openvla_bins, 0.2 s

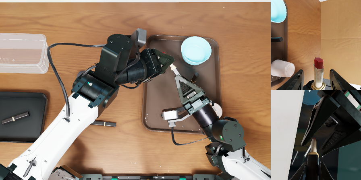R 121 -31 672, -57 -82 -2, -13 12 -98, 14. L 87 -76 668, 84 -23 49, 43 -27 -86, 30. Camera 908, 0 -34 -94

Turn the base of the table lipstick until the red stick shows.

127 129 128 129 128 127 0 128 128 128 128 128 128 84
